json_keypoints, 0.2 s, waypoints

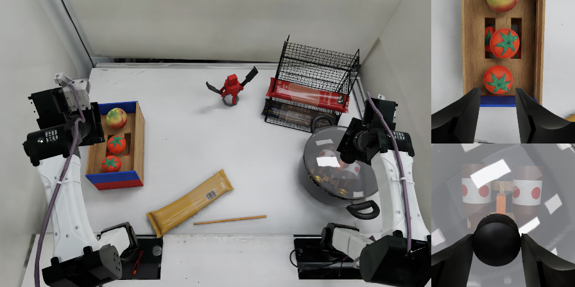R 251 -365 180, 49 -26 -83, -48 -87 -1, 47. L 260 371 274, 70 8 -71, 11 -99 0, 36. Camera -155 46 951, 49 -1 -87, 0 -100 1
{"right": {"points": [192.1, -333.8, 279.5, 266.9, -336.1, 179.9, 234.4, -394.6, 179.4]}, "left": {"points": [175.6, 361.9, 359.0, 262.8, 343.2, 273.8, 256.7, 399.0, 273.9]}}

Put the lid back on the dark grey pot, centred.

{"right": {"points": [191.0, -336.1, 268.4, 256.0, -359.9, 169.7, 245.3, -378.9, 169.7]}, "left": {"points": [175.0, 361.6, 359.3, 262.1, 342.6, 274.2, 255.9, 398.6, 274.0]}}
